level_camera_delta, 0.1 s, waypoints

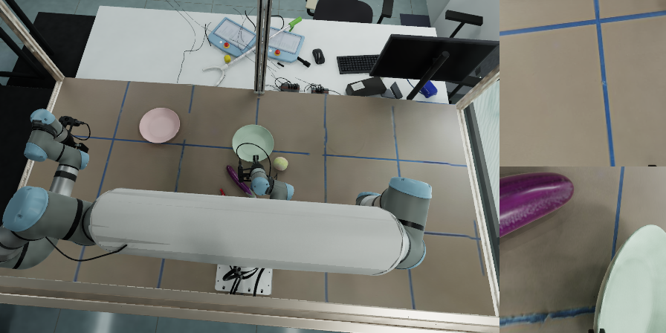R 46 1585 669, -6 71 70, -6 -70 71, 6. L -805 1410 634, -3 100 -3, 98 2 -18, 88. Camera 1645, 1 93 37, 100 -1 0

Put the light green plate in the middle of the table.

R496527499500499500495
